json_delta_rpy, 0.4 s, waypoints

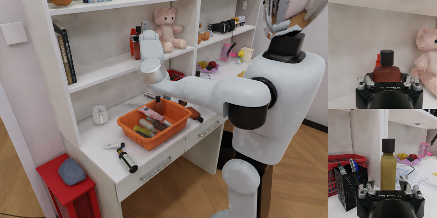R 626 -583 84, 67 -72 -17, -73 -68 1, 66. L 844 -216 480, 81 -56 -17, -57 -82 -1, 70. Camera -159 778 835, 54 -66 -53, -78 -63 0

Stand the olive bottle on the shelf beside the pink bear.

{"right": {"position": {"x": 13.1, "y": -15.6, "z": -2.0}, "rotation": {"roll": 0.4, "pitch": -0.1, "yaw": -0.5}, "grip": 0.25}, "left": {"position": {"x": -0.1, "y": 0.0, "z": 0.0}, "grip": 0.45}}
